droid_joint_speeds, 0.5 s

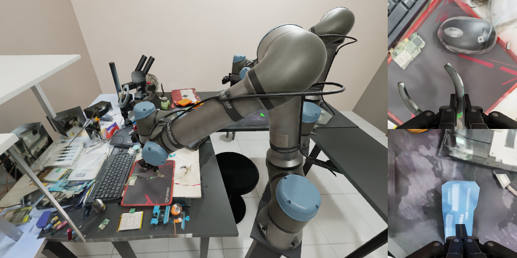R joints -90 -94 -124 -54 91 7, 433 -412 95, -1 0 -100, -14 -99 0, 1. L joints -72 -106 -113 -51 92 35, 538 323 73, 1 0 -100, -29 -96 0, 11. Camera 118 693 695, 40 -69 -60, -87 -50 0

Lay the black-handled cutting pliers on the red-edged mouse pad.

[0.00, 0.00, 0.00, 0.00, 0.00, 0.00, 1.00, 0.00, -0.09, -0.05, 0.14, 0.00, 0.00, 1.00]
